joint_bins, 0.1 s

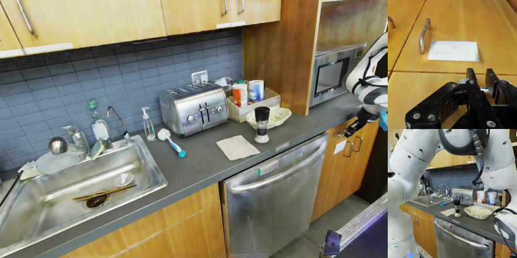R joints -67 44 20 -120 61 174 -114, 390 -437 -109, 40 -2 -92, 2 100 -1, 20. Camera -36 613 435, 83 -37 -42, -46 -88 -14

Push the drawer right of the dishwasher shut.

128 128 128 128 127 128 129 59
